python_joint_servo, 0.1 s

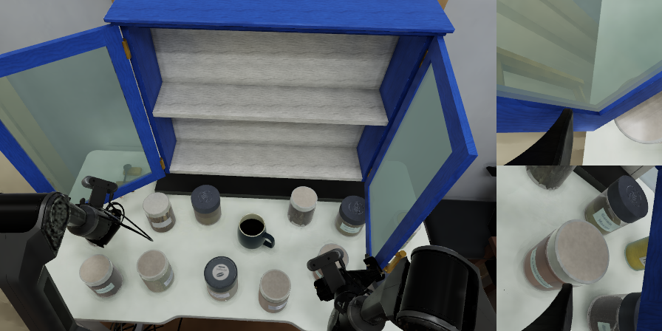R joints 63 105 -14 87 -50 -55, 226 -224 185, 74 -26 -63, 21 -79 57, 99. L joints 5 108 -34 -56 -42 71, 355 445 191, 56 56 -61, 12 -78 -61, 99. Camera -90 4 965, 62 2 -79, 4 -100 0
right.servo_j([1.105, 1.827, -0.252, 1.521, -0.881, -0.956])
right.gripper.move(0.099)
left.servo_j([0.084, 1.886, -0.592, -0.984, -0.726, 1.243])
left.gripper.move(0.099)

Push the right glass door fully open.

right.servo_j([0.975, 1.762, -0.210, 1.518, -0.839, -0.958])
left.gripper.move(0.100)
